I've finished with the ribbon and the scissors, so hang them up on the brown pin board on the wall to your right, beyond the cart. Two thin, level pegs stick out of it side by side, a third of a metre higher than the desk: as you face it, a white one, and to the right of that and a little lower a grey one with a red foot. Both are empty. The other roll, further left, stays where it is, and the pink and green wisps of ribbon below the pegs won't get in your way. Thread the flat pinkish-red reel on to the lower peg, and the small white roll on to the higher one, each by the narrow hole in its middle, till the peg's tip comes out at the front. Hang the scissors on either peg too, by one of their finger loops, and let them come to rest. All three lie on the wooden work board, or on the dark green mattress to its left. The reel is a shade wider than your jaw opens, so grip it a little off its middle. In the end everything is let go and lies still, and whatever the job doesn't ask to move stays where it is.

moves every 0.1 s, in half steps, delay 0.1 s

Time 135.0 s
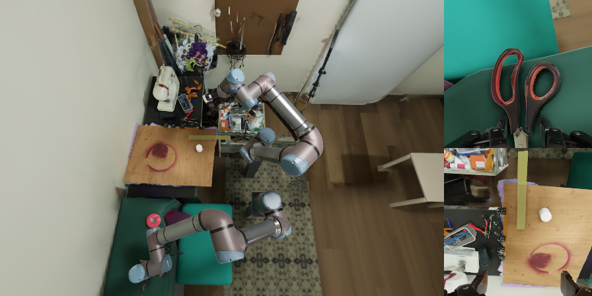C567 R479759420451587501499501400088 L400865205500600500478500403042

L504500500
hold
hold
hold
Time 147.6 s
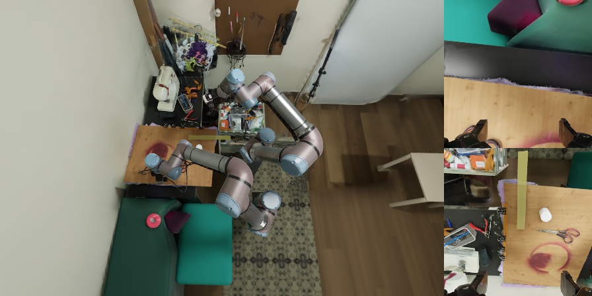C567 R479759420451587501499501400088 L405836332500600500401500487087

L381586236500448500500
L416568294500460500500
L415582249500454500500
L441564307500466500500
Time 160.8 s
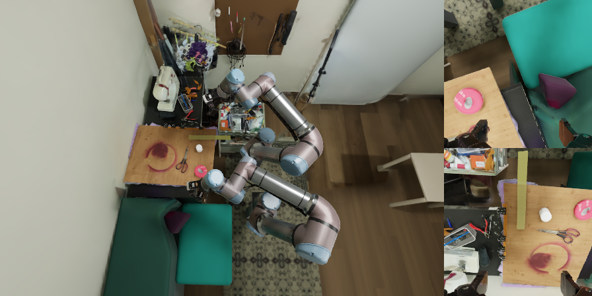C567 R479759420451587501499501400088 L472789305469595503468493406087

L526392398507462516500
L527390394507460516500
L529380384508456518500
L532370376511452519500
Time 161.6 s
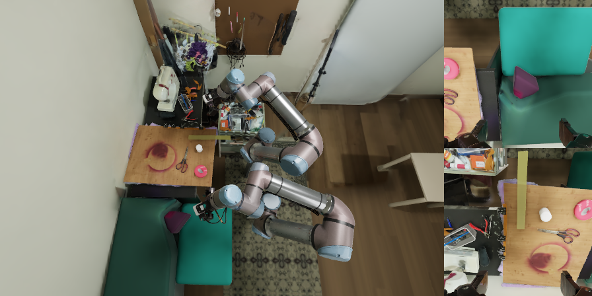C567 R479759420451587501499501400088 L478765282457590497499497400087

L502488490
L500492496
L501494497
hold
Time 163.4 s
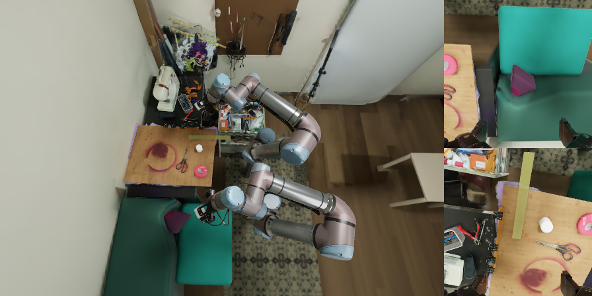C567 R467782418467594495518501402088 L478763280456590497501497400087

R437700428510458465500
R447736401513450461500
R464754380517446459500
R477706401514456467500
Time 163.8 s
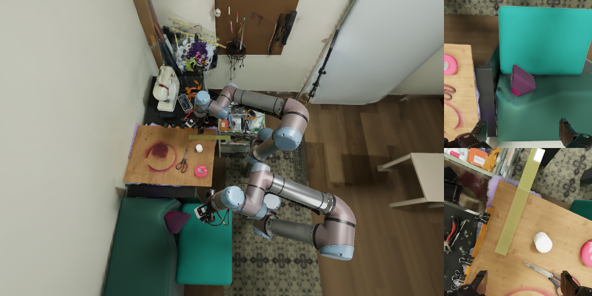C567 R458810408484599494537501407088 L478763280456590497501497400087

R491702399516456467500
R502658418513464475500
R506612440510474482500
R506572460506484489500
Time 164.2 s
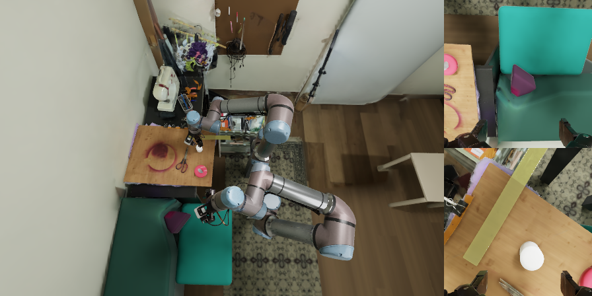C567 R457832396497600498553500415088 L478763280456590497501497400087

R504540479504492494500
R502520490
R502510495
R501506497
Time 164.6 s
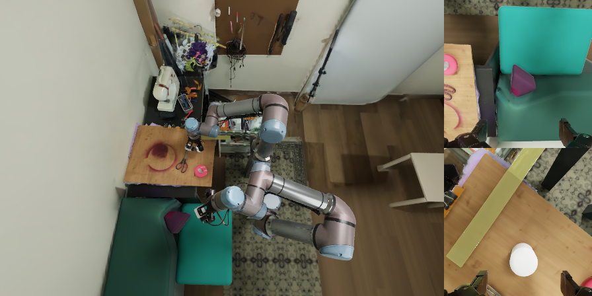C567 R457837394500600500556500417088 L478763280456590497501497400087

hold
hold
hold
hold
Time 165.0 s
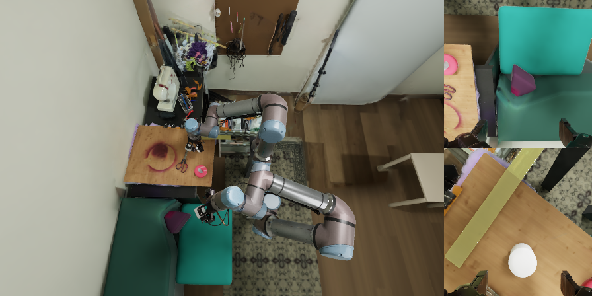C567 R458838394500600500556500417088 L478763280456590497501497400087

hold
R501510502500500500477
R503520501500500500477
R503528501500500500477
R503534503
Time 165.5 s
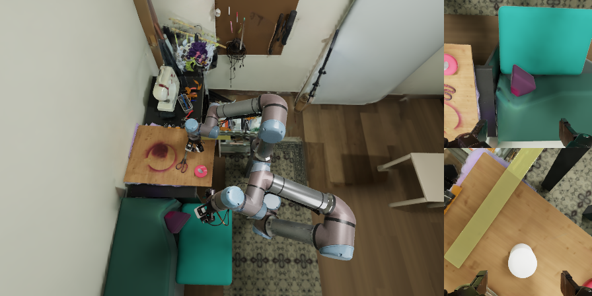C567 R458839393500600500556500417081 L478763280456590497501497400087

R503534503500500500483
R503532503
R503530503
R503526503
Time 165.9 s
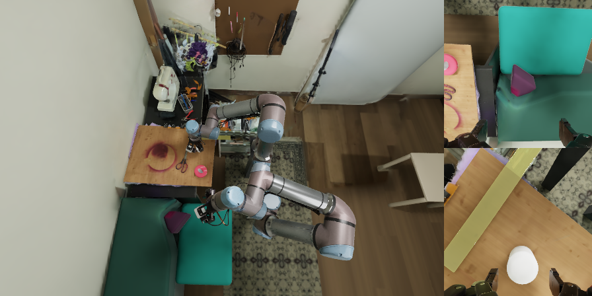C567 R458843394500600500556500417065 L478763280456590497501497400087

R501524502
R501522502
R501520502
R501520502
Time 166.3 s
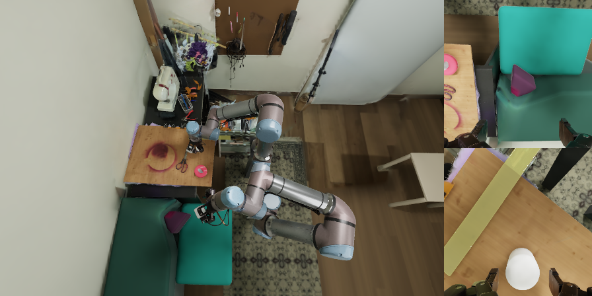C567 R458846394500600500556500417064 L478763280456590497501497400087

R501518502
R498516501
R498514501
R498512501
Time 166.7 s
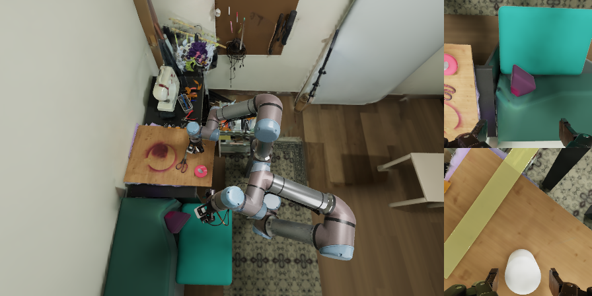C567 R458848394500600500556500417064 L478764280456590497501497400087

R500510500
R500510500
R500510500
R501510502
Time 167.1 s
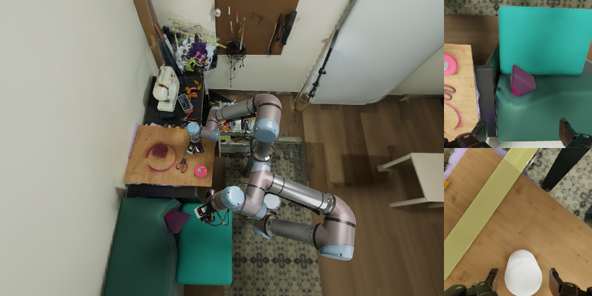C567 R458849394500600500556500417064 L478763280456590497501497400087

R501508502
R501508502
R500508500
R500508500
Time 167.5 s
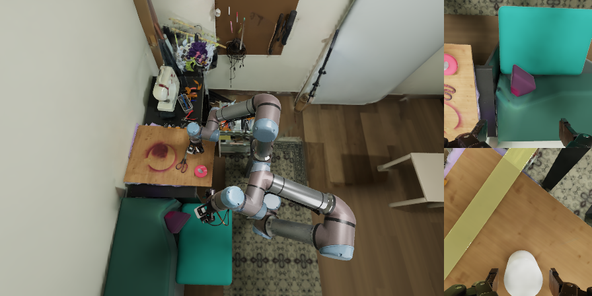C567 R458850394500600500556500417064 L478763280456590497501497400087

R500508500
R500508500
R500508500
R500506500500500500460
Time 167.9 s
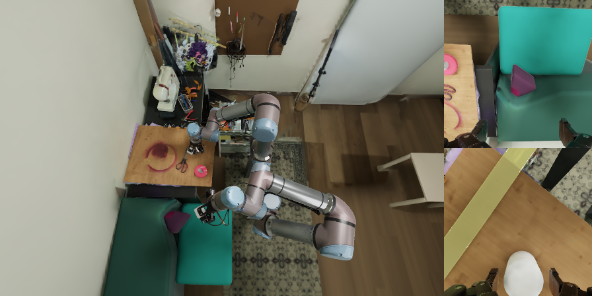C567 R458851394500600500556500417064 L478763280456590497501497400087

R498504501500500500460
R498502501500500500460
R500502500
R500500500500500500460
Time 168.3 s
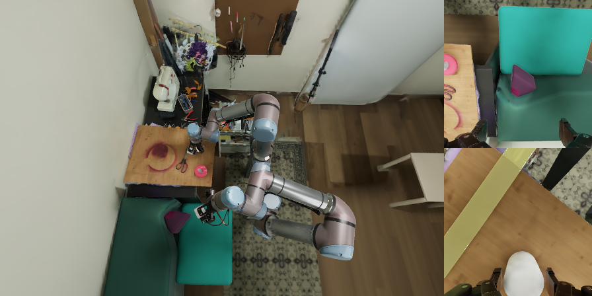C567 R458852394500600500556500417042 L478763280456590497501497400087

R500500500500500500460
R500500500500500500460
R500500500500500500460
hold
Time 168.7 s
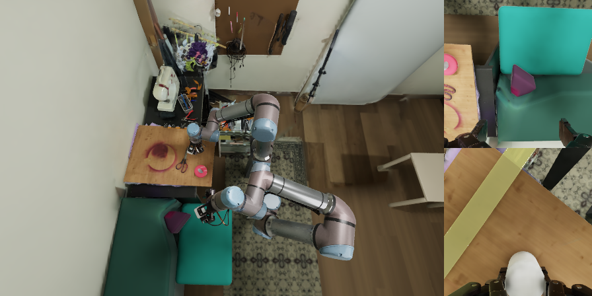C567 R458852394500600500556500417042 L478763280456590497501497400087

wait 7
R502470504
R503442507501498502490
R519412533506492508490
R531392558511488515490
R546388587518482520490
R560390604521478523490
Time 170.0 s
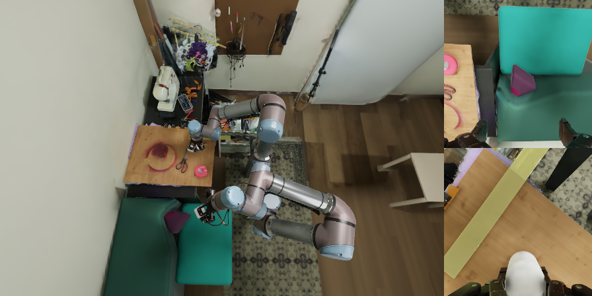C567 R461841398497600503558504419042 L478763280456590497501497400087

R567392615525476526490
R570394622526474528490
R571394624528474527490
R572396625528472527490
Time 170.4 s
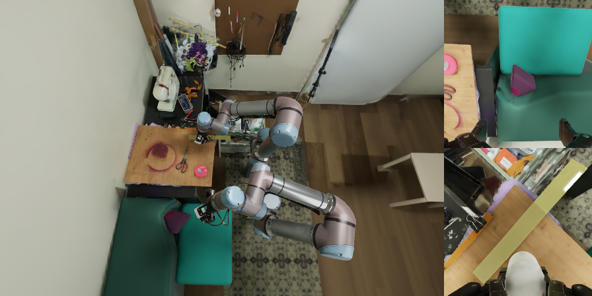C567 R469828412485598511565519426042 L478763280456590497501497400087

R572398625528474527490
R571398624528474527490
R555422592521480521490
R537446562516486515490
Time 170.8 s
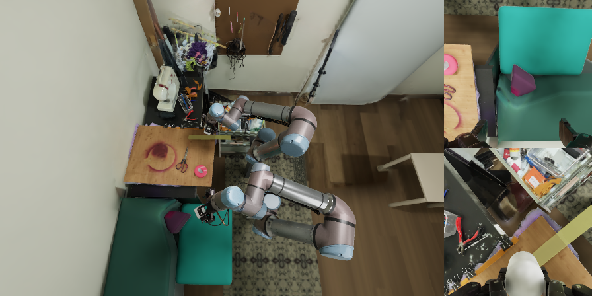C567 R477816427473594520570533437042 L478763280456590497501497400087

R522470534509492509490
R512484517504496505490
R506492508
R502496504
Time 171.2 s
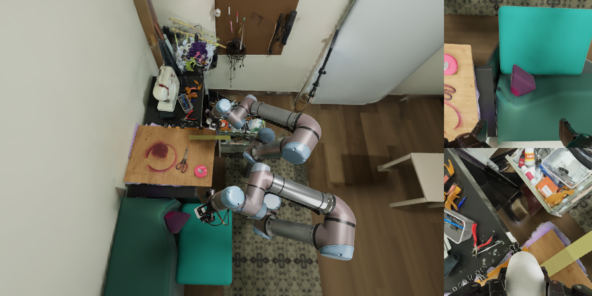C567 R480813431469592522570538440042 L478763280456590497501497400087

hold
hold
hold
hold
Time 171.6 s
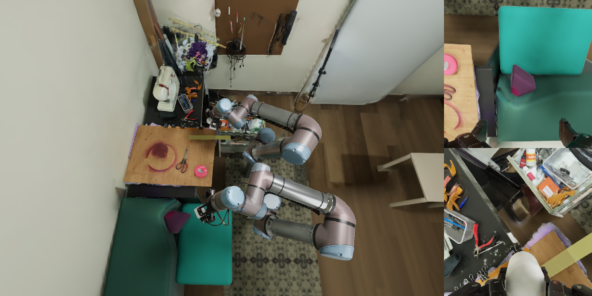C567 R480813431468592522570539440042 L478763280456590497501497400087

R494496507
R482486528505498502490
R463468563512494503490
R439446609522490505490
R418424658532486508490
R400406710543484507490
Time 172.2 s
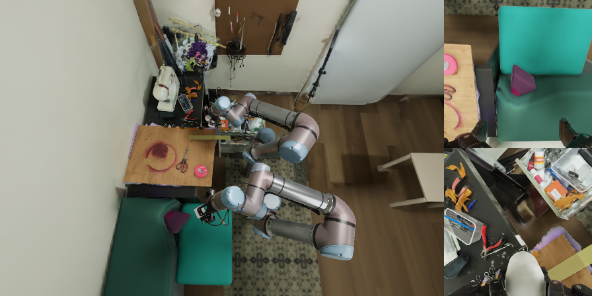C567 R475808440466590526571543445042 L478763280456590497501497400087

R418422678536486506490
R413414715542486505490
R414406756549484502490
R433424712542488501490
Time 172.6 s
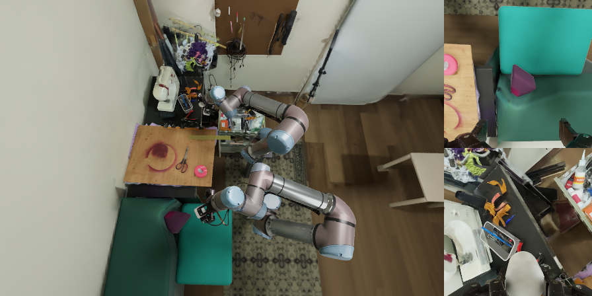C567 R464798464462584539573553457042 L478763280456590497501497400087

R433416761551486497490
R456438698539490498490
R458430752550490493490
R472448695539492493490
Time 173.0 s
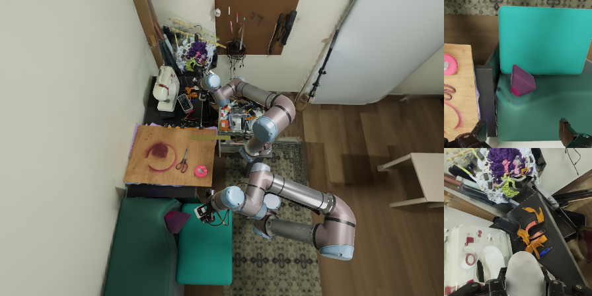C567 R456789491460576552576559472042 L478763280456590497501497400087

R480440757552492490490
R489456700540494491490
R502448762553496485490
R506462703541498488490
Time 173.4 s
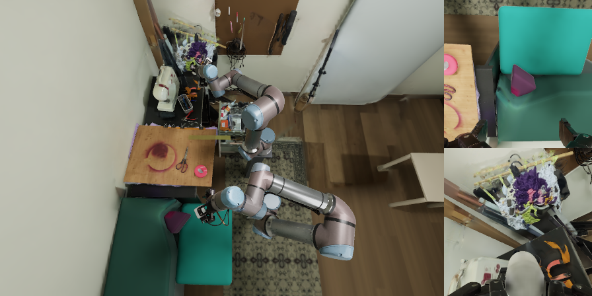C567 R454783518461566564578560486042 L478763280456590497501497400087

R525460763553498481490
R523472702541500484490
R548472757553502476490
R543480698539502480490
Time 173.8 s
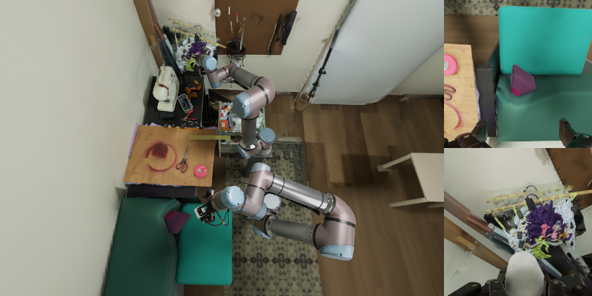C567 R456778546464555575582556498042 L478763280456590497501497400087

R574484745551504472490
R605492777559508465490
R592496728550508469490
R623506747553512463490
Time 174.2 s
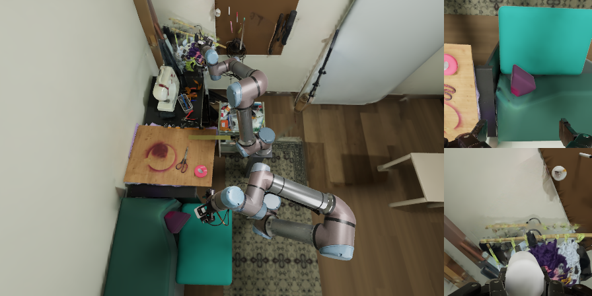C567 R465776576471541586589546508042 L478763280456590497501497400087

R648518745555516457490
R624518692544514467490
R648528692546516462490
R662538679545520460490
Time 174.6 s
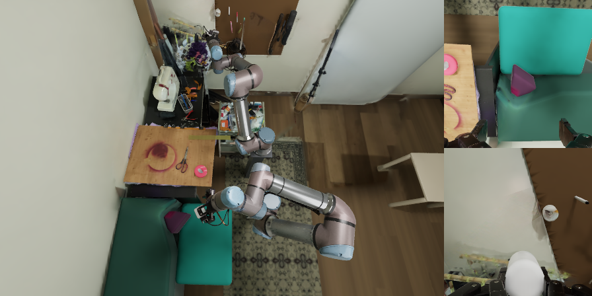C567 R480778602481526595595530510042 L478763280456590497501497400087

R677546673546522455490
R683550657544524456490
R670550629537524459490
R646546599531520466490
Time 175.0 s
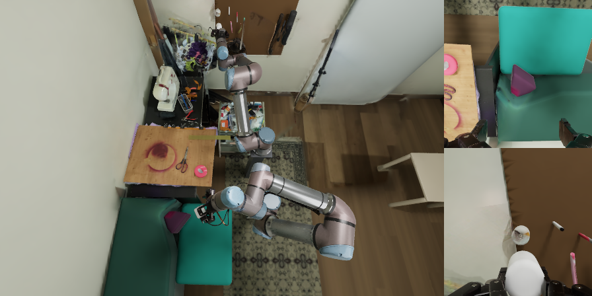C567 R500783622493510599599511506042 L478763280456590497501497400087

R608536570522516475490
R572524542514510483490
R542516525508506490490
R521508512505504496490
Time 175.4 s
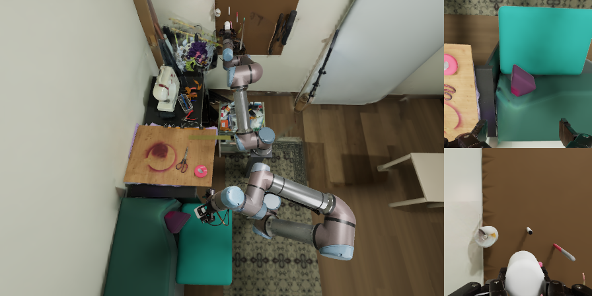C567 R512786630500502600600501500042 L478763280456590497501497400087

R511506506
R506504504
R503502503
hold
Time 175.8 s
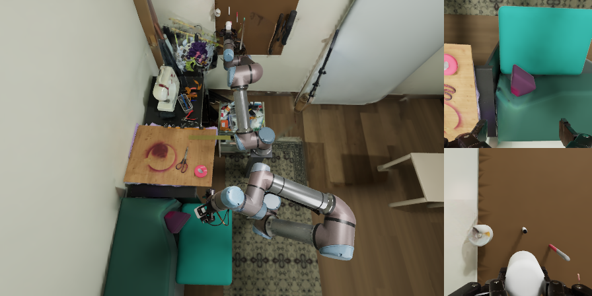C567 R514787631501501600600500499042 L478763280456590497501497400087

hold
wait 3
R501474506
R503426521502504499490
R505400526
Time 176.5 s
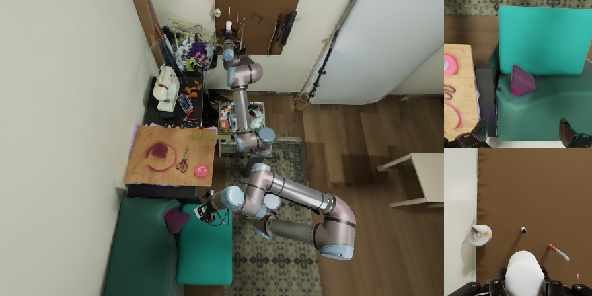C567 R514787632501501600600500499042 L478763280456590497501497400087

R505404522
R502428514
R501456506
R501474502
